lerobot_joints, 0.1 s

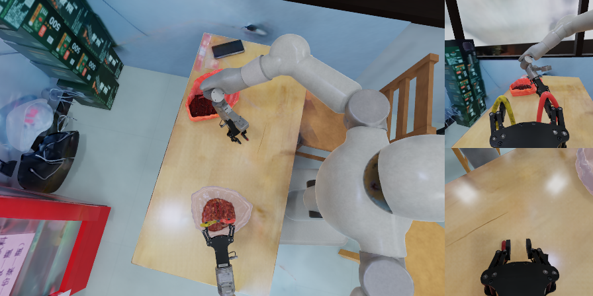R joints 80 43 -129 -55 50 -53 79, 331 -261 58, -50 51 -70, 71 70 0, 28. L joints -75 57 115 -82 -93 -42 -57, 419 110 266, 18 -98 10, -98 -18 1, 70. Camera 404 85 1172, 1 -26 -97, -100 -3 0
{"right_j1.pos": 80.5, "right_j2.pos": 43.1, "right_j3.pos": -129.1, "right_j4.pos": -54.5, "right_j5.pos": 50.4, "right_j6.pos": -53.3, "right_j7.pos": 79.4, "right_grip.pos": 39, "left_j1.pos": -74.9, "left_j2.pos": 57.4, "left_j3.pos": 115.3, "left_j4.pos": -82.4, "left_j5.pos": -92.9, "left_j6.pos": -42.2, "left_j7.pos": -57.3, "left_grip.pos": 99}

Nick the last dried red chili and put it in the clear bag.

{"right_j1.pos": 80.2, "right_j2.pos": 41.8, "right_j3.pos": -132.4, "right_j4.pos": -51.9, "right_j5.pos": 51.9, "right_j6.pos": -56.8, "right_j7.pos": 79.6, "right_grip.pos": 40, "left_j1.pos": -74.9, "left_j2.pos": 57.4, "left_j3.pos": 115.3, "left_j4.pos": -82.4, "left_j5.pos": -92.9, "left_j6.pos": -42.2, "left_j7.pos": -57.3, "left_grip.pos": 100}
